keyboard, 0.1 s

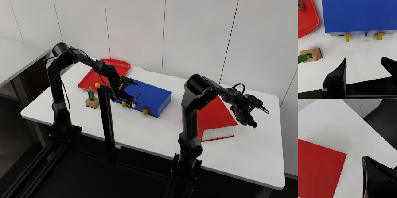R 458 837 846, 43 87 26, 51 0 -86, 0. L -137 880 1039, 12 97 20, 87 0 -50, 98. Camera 991, 0 63 77, 100 -1 0

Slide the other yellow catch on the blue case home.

-
